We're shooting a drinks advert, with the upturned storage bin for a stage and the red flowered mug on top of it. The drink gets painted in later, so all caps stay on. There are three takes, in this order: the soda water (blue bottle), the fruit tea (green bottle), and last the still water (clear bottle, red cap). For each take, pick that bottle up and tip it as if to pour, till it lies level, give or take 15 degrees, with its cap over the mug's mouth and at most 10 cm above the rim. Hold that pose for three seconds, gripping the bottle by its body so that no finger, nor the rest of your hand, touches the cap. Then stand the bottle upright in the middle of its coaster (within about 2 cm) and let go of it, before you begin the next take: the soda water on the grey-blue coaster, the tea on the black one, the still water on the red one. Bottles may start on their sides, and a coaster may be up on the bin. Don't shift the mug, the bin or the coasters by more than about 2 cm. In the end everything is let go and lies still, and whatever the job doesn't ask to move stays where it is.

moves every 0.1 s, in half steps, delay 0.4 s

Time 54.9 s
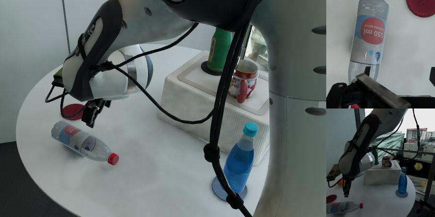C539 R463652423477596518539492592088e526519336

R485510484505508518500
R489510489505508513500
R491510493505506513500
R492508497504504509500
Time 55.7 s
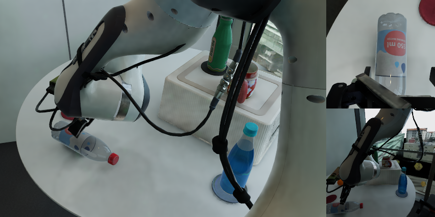C539 R455654414461590522548499588088e531520339

R501504502504502505500
R503502503
R504500505
R505500507
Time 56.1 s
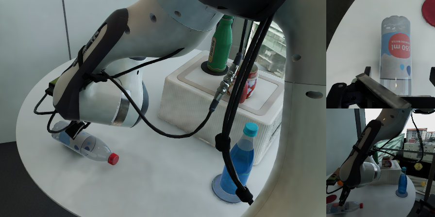C539 R453655413458588523550501587088e533522341

R503502503
hold
hold
hold
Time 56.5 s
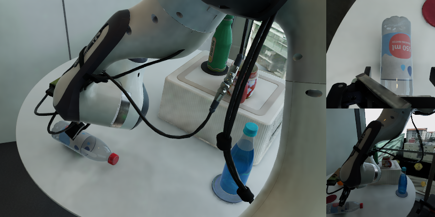C539 R453655413457587524550501586088e534522342

hold
hold
R488524509
R476548516
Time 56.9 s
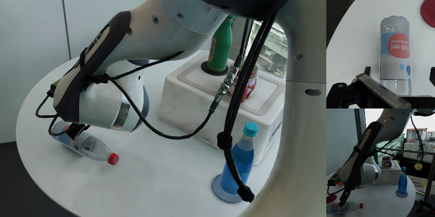C539 R454655414457587525551501586088e534523343

R475550518
R466560524
R464558529
R464556529
R470542527
R473536525
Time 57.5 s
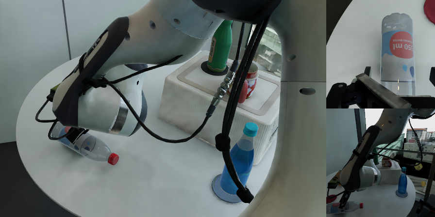C539 R453660413457587524550501586088e533526345

R475530525
R479526523
R480522521
R482522520
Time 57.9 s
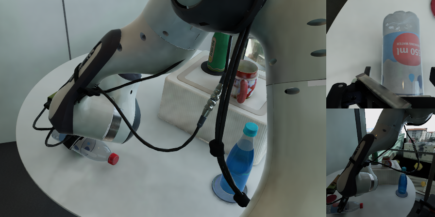C539 R449667415456587524550502586088e530532350

R482522520
R483520517
R485518517
R485516517
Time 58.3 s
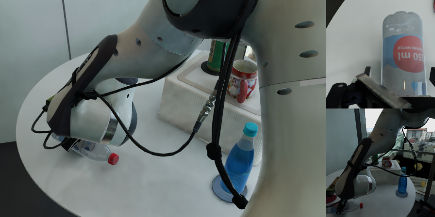C539 R448670416456587524551502586088e528535351

R487512516
R489510515
R490506512
R492506512
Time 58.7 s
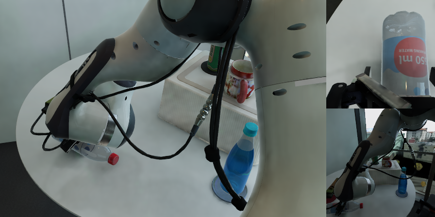C539 R446672417456587524551502586088e527537352

R492504512
R492504512
R493504509
R493504505
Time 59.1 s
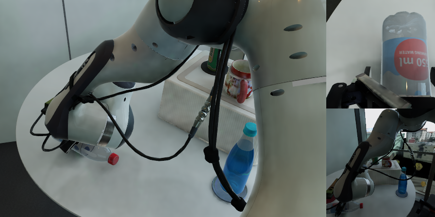C539 R446673418456587524551502586088e526538353

R497502503
hold
hold
hold
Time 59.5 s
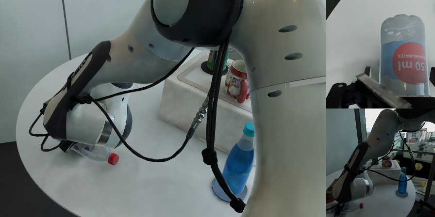C539 R445674419457587525550500586088e525539353

hold
R500500496
R500500496
R500500496
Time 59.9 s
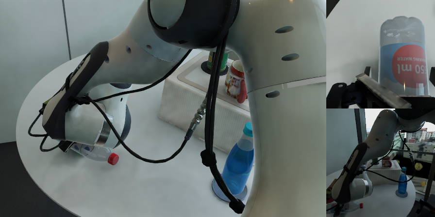C539 R445674419457587525550500586088e524539353

hold
R500500496
R500500496
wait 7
R502498499500500500460
R502498499500500500460
R502498499500500500460
R502498499500500500460
R502498499500500500460
R502498499500500500460
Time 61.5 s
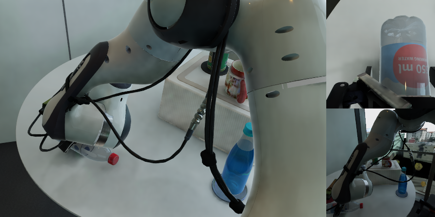C539 R445674419457587525551500586080e524539353

R502498499501500497460
R502498499501500497460
hold
hold
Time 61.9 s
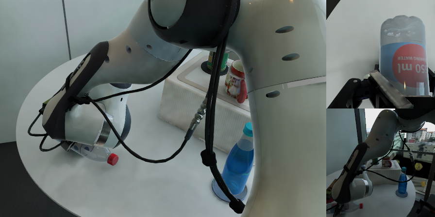C539 R445674419457587525551501586063e524539353

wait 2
R502480499
R502460499
R515430505
R528404511501498502490
R561390519501492502490
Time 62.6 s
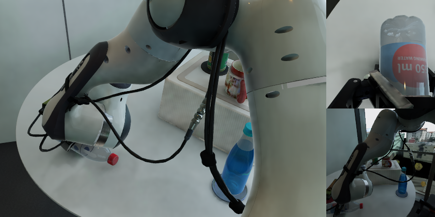C539 R445674419457587525551500586063e524538352

R589384526498488501490
R615388531500484500490
R624392534502480499490
R624394532503480501490
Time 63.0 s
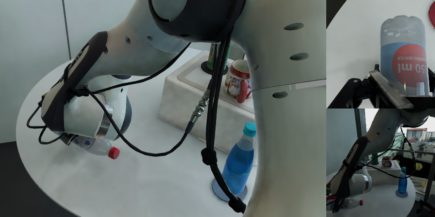C539 R446666420458587525551500586063e526533349

R617396532503480501490
R610392535504480500490
R605390539504482500490
R602386542505484502490
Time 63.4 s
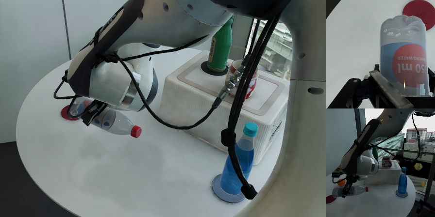C539 R462651425456587522547501588063e539522343

R599384545505484502490
R596382553506486504490
R596380560506486504490
R596382566506486504490
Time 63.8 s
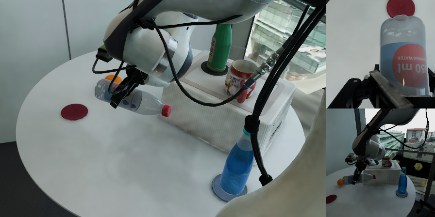C539 R480637430456588518541502591063e549514335

R601386568506486504490
R597404568506484504490
R592422565506482504490
R585438564506482504490
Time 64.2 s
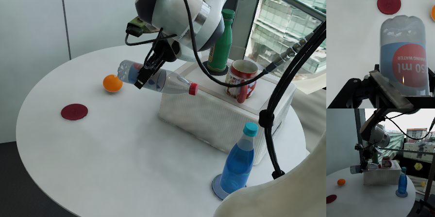C539 R496622435455588516537502593063e553509326

R561458552508484503490
R561472554507484502490
R561482554505482502490
R564488555505482502490
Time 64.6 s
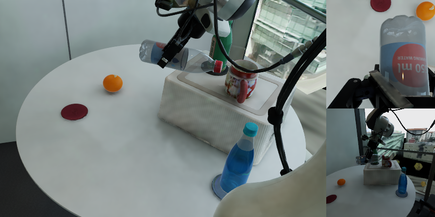C539 R510609441454588513533503594063e555507323

R564490555505482502490
R552492551505484502490
R546496547505486502490
R539498545507486502490
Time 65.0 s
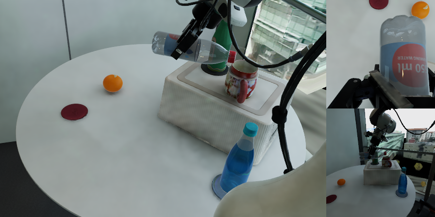C539 R518604444453587512528502596063e557508324

R538500543506486500490
R539500541506488500490
R537500539504488500490
R538500537504488500490
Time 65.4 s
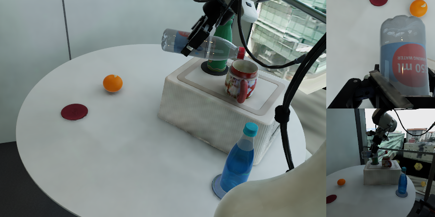C539 R523603447452587509524503597063e560509326

R539502539504488500490
R536502538505490502490
R531502535507492502490
R527502532506492500490
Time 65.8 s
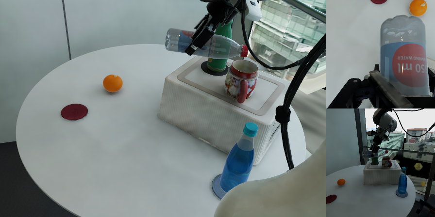C539 R526603449452587508521503598063e561511328

R524502529506492500490
R522500528506494500490
R522500528504494500490
R518500525504494500490
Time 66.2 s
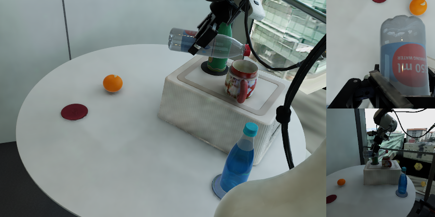C539 R528604450451587507519503598063e562512330

R512500519
R502500512
R497498503
R495498498
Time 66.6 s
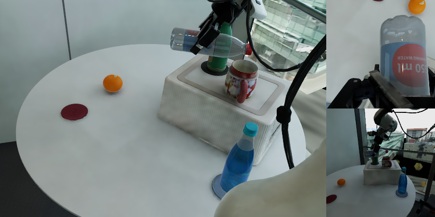C539 R530604452452587508518501598063e563513331

R496498495
R498498494
R500498496
R502500495
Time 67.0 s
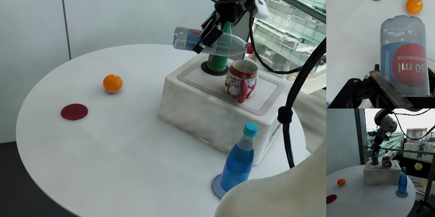C539 R531604454451587508516500599063e565514333

R502500495
R502500495
R502500495
R502500495
R502500495
R502500495
R502500495
R502502495
R503502497
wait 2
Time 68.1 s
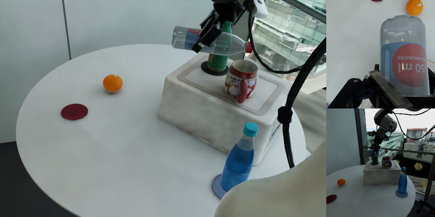C539 R530604454451587508515500599063e565514333

hold
hold
hold
hold
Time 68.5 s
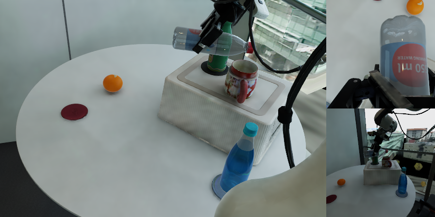C539 R531604453451587508516500599063e565514332

hold
hold
hold
hold
hold
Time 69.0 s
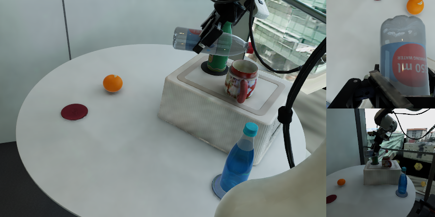C539 R531604453451587508516500599063e565514332

hold
hold
hold
hold
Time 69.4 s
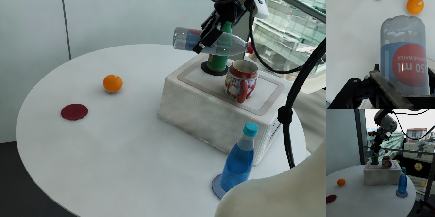C539 R531604453451587508516500599063e565514332

hold
hold
hold
hold
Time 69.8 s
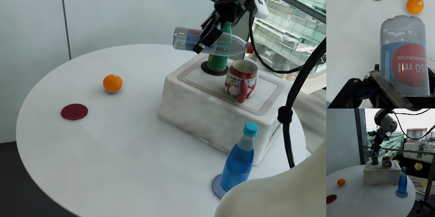C539 R531604453451587508516500599063e565514332

hold
hold
hold
hold
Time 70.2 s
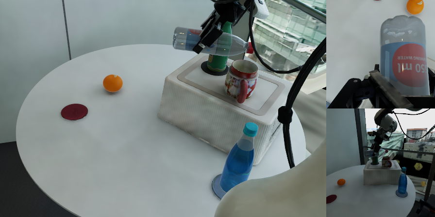C539 R531604453451587508516500599063e565514332

hold
hold
hold
hold
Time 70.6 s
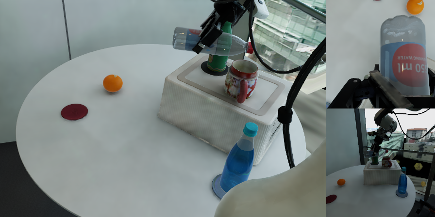C539 R531604453451587507516500599063e565514332

hold
hold
hold
hold
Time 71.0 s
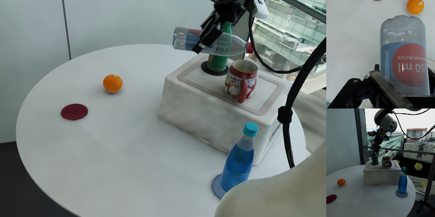C539 R531604453451587507516500599063e565514332

hold
hold
hold
hold
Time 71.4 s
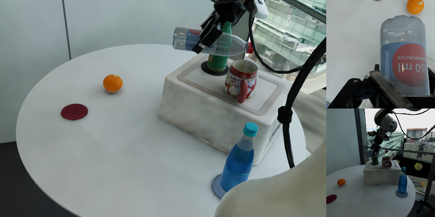C539 R531604453451587507516500599063e565514332

R478510504505494492490
R456522504510488481490
R434534506516480470490
R420546503520474462490
R439542498516480468490
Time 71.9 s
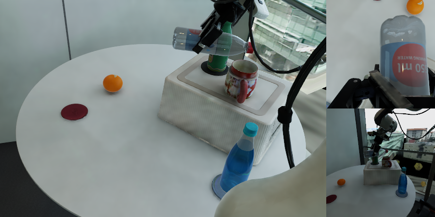C539 R531604453451587508516500599063e564514332

R444544498516480468490
R451546500519478465490
R468538500514484471490
R452542499516480468490
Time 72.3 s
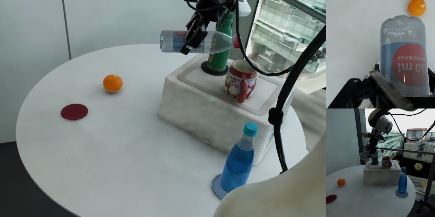C539 R520607455461592510506492599063e560514333

R445546502517478466490
R458540503515482473490
R446546504516480470490
R443548507517478468490
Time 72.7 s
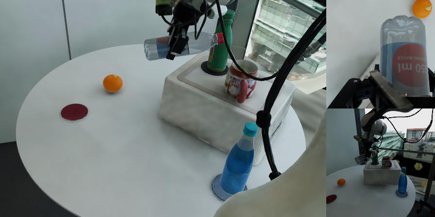C539 R511611456474596514494484599063e554514335

R455542506515482473490
R443546507515478473490
R438548511517476468490
R453540512515480473490
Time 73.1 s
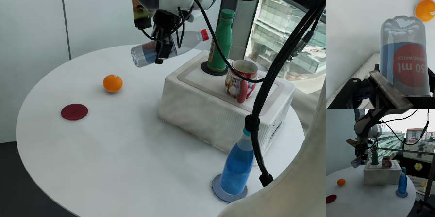C539 R503616456487597520482478596063e549515336

R441544514517478472490
R434544519518476469490
R450538521514480475490
R440544521515478473490
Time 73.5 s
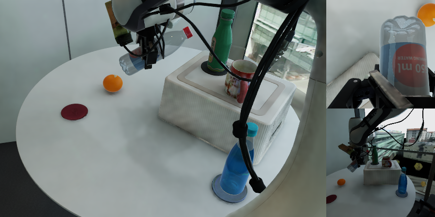C539 R494621456500596527469475592063e543517338

R436546523517476468490
R450540521515480473490
R441546519514480469490
R437546520516478464490
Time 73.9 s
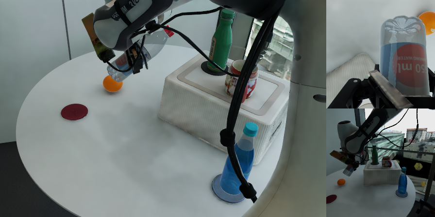C539 R485625456510593535457473586063e536520340

R454538520514482469490
R445544519515480466490
R440546521515478462490
R456538519513482467490
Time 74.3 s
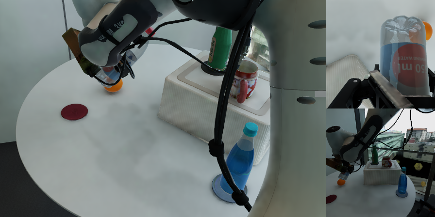C539 R475630457517588544444472578063e528524342

R445544519515480466490
R440546521518478463490
R455538522516482468490
R446544521517482466490
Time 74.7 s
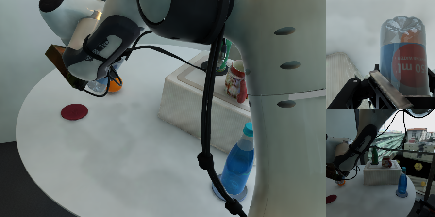C539 R466634458525581553433475570063e520529343

R440546523517480461490
R455538522515484466490
R446546521517480466490
R440550523517478461490
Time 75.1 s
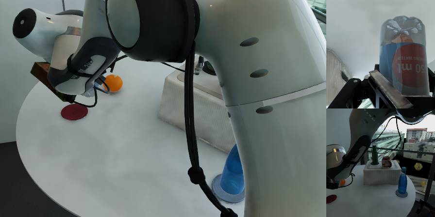C539 R457638459530573561423480561063e511536344

R454544524515482466490
R457554521514484469490
R466556522512484470490
R474552523509486473490
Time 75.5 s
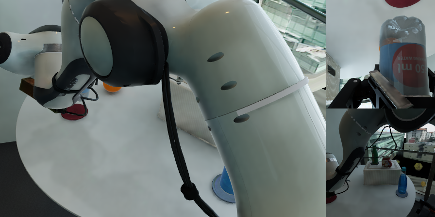C539 R447642460533564570416487552063e503544343

R488554520506490476490
R498550518504494481490
R506546517501496485490
R510538515501496487490
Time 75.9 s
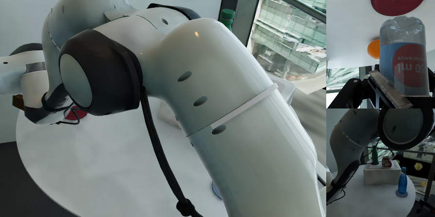C539 R440648460534555576411493545063e497554343

R511534513499496487490
R511532511499496487490
R510534509500498489490
R511530506500498489490
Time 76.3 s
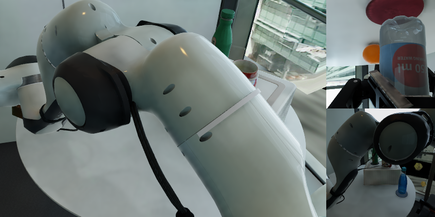C539 R437654461534552578410495543063e494560343

R511532506500498489490
R511532506500498489490
R511526506500498489490
R514524508500498489490
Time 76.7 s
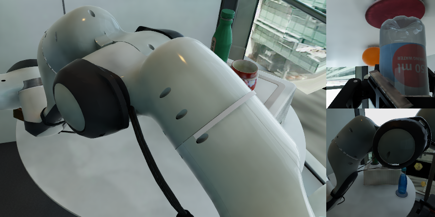C539 R437656462534552578410495543063e494563343

R514520508500498489490
R514518508500498489490
R513516506500498489490
R513516506498498490490
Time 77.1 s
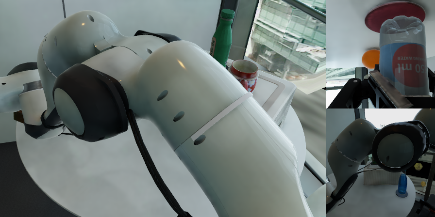C539 R437658462534552578410496543063e493564344

R512516504498498490490
R510512503500498494490
R508508503
R507508502
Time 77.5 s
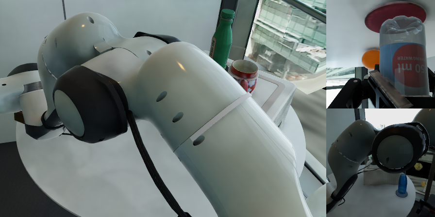C539 R437659462535551579410496542063e493565344

R506508500
R506508500
R506508500
R506508500498502501525
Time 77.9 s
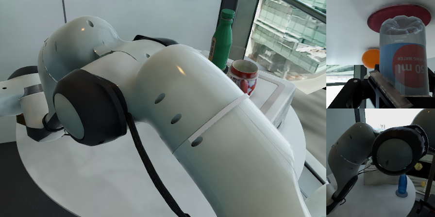C539 R438659463536549579409499541063e493567344

R506506500498502501525
R506506500498500501525
R501504497498500501518
R494498496498500501509
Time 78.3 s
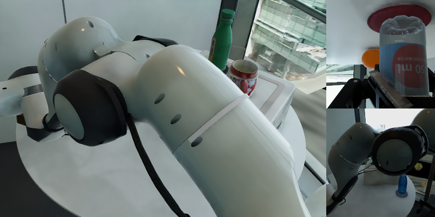C539 R438659463536549579409499541063e493567344

R490494495
R488492496
R492492497
R497494499
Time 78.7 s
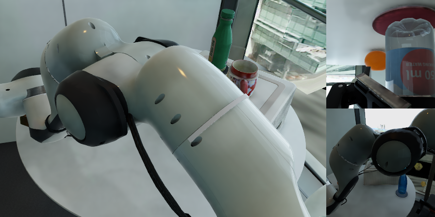C539 R440661463537549579409500542088e493567344

R501496497
hold
hold
R490480469
